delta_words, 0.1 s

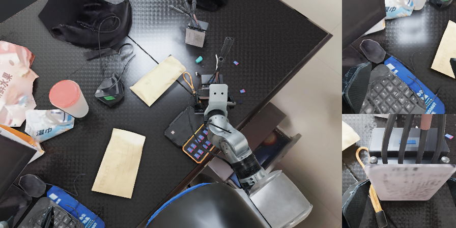R 128 683 334, 1 45 89, 100 -2 0, 82. L -300 559 -20, -10 59 80, 98 -9 19, 82. Camera 722, 0 93 36, 100 0 0

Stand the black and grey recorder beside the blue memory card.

R left 3 up 5 away 7 tipaway 1 tipleft 1
